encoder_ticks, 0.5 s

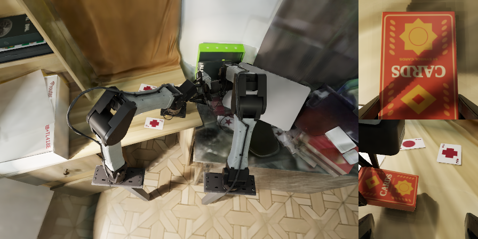R joints 2 128 88 -57 -69 -96, 388 -56 80, -8 93 -36, 100 8 -2, 80. L joints -42 103 66 -42 -16 -39, 300 26 44, 33 8 -94, 0 -100 -9, 62. Camera -153 -23 848, 46 2 -89, 6 -100 1
2075,3509,3055,1400,1264,953,80,1576,3224,2803,1575,1864,1604,62

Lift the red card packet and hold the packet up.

2075,3509,3055,1400,1264,953,80,1671,3219,2850,1510,2023,1965,56
